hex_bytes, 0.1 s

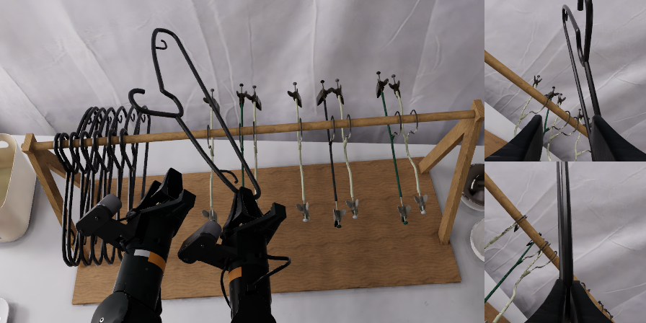R -49 656 373, -6 9 99, 63 -77 11, 4. L -164 612 377, 9 16 98, 71 -70 5, 36. Camera 1075, -6 83 56, 100 8 0

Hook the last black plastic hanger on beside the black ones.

800800800800800800FFF7F684C84984278F7C7A2E
